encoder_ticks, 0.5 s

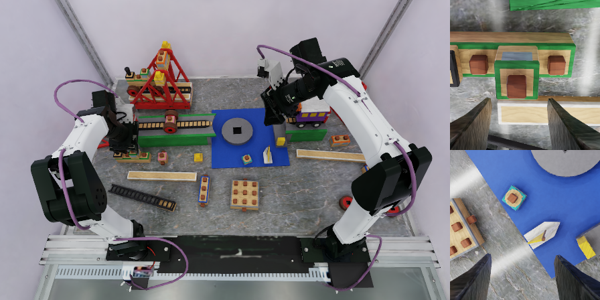R joints 19 101 104 -64 -29 -24, 345 -107 242, 23 61 -76, 81 -55 -20, 45. L joints 12 94 68 -45 4 12, 323 370 87, 32 0 -95, -1 -100 0, 39. Camera -110 4 850, 49 3 -87, 1 -100 -3
2267,3193,3229,1317,1713,1771,45,2188,3113,2820,1531,2098,2186,39

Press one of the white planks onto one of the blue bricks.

2213,3161,3148,1321,1848,1982,46,2193,3085,2841,1494,2099,2190,39
